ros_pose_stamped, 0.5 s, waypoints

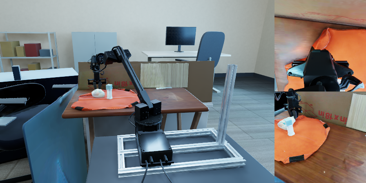R 413 208 27, 1 0 -100, 12 -99 0, 11. Camera -575 108 316, 95 -11 -30, -12 -99 1
pose: {position: {x: 0.4126, y: 0.2078, z: 0.0271}, orientation: {x: 0.998, y: 0.060, z: 0.003, w: 0.001}}
gripper: {position: 0.0114}

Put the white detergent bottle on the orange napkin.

pose: {position: {x: 0.4148, y: 0.2056, z: 0.0683}, orientation: {x: 0.998, y: 0.056, z: 0.005, w: -0.006}}
gripper: {position: 0.0000}
